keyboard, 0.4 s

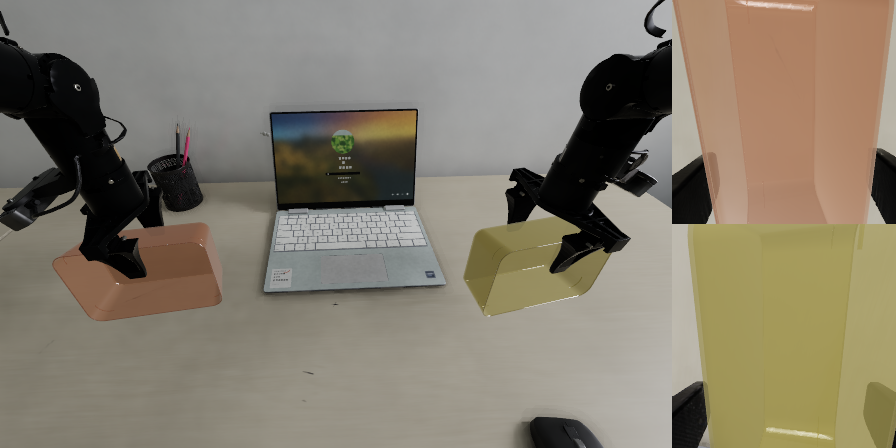R 294 301 313, 0 100 0, 23 0 -97, 82. L -279 295 303, 0 100 1, -16 -1 99, 81. Camera 392, -1 64 77, 100 1 0

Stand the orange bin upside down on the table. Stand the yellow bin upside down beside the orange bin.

R> x18 L> x18
